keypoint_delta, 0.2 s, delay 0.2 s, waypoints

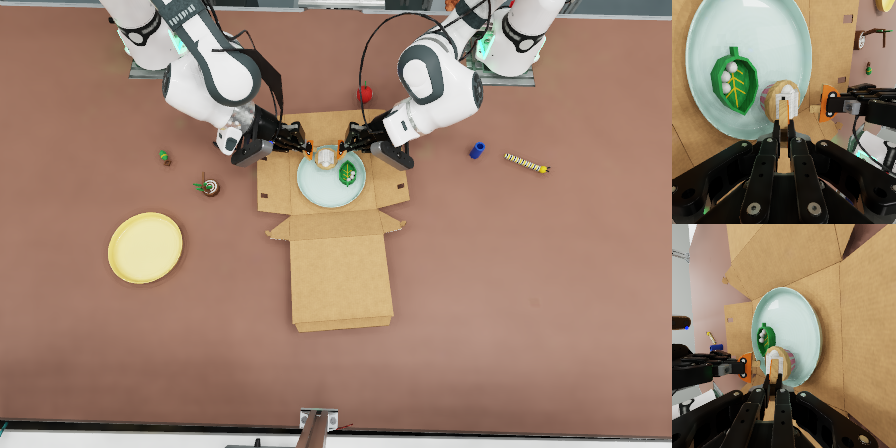R -78 845 486, 71 70 -2, -70 71 3, 10. L 23 847 489, -72 69 4, -69 -72 3, 10. Camera 927, 0 95 32, 100 0 0

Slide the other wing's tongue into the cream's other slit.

R508506499492509501506494499 L496501494510512497497497498
